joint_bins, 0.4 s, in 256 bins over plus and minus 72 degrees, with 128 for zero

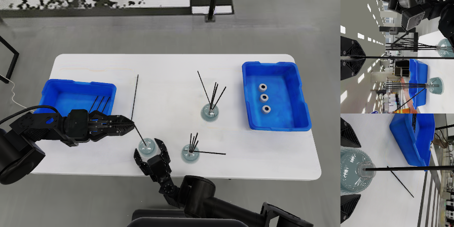R joints -13 -20 71 -102 -30 14 -40, 365 131 23, 78 46 -41, 51 -86 0, 80. L joints 28 97 1 -119 -110 24 45, 348 138 301, 10 -98 -18, 99 10 0, 3. Camera 151 -1 856, 39 4 -92, 3 -100 -3

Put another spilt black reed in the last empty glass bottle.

128 128 128 128 128 128 128 147 146 134 137 130 125 137 122 0
